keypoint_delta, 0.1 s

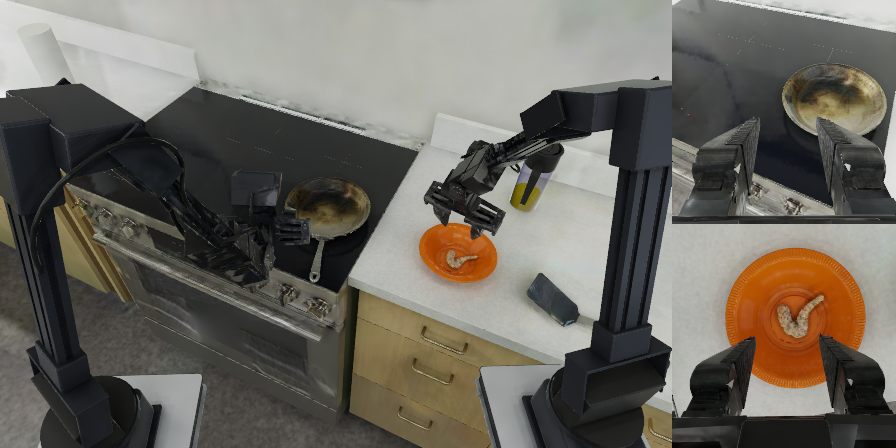R 261 675 626, 24 91 34, 80 1 -60, 55. L -106 576 576, 2 37 93, 100 1 -3, 47. Camera 795, 1 73 68, 100 -1 0

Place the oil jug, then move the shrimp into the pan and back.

R498506495496502499504501494 L527516511503503496513505500
